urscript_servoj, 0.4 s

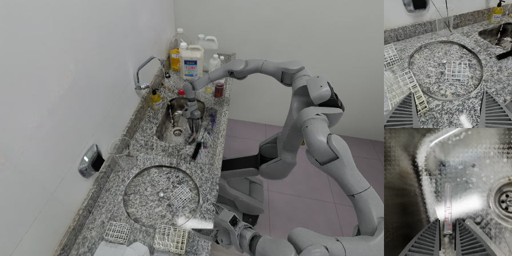R joints -6 -33 -111 -48 45 -22 67, 531 -202 29, -17 36 -92, 92 -29 -28, 26. L joints 149 47 -80 -122 -45 42 -59, 360 467 319, 67 -38 -64, -50 -87 0, 118. Camera 360 724 1153, 13 -64 -75, -98 -20 0
servoj([-0.1129, -0.5767, -1.9434, -0.8430, 0.7819, -0.3841, 1.1739]) # right
rq_move(200) # right
servoj([2.6033, 0.8153, -1.3912, -2.1255, -0.7818, 0.7378, -1.0311]) # left
rq_move(4) # left

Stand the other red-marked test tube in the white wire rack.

servoj([-0.0956, -0.5510, -2.0235, -0.8251, 0.8640, -0.3603, 1.1418]) # right
rq_move(222) # right
rq_move(0) # left
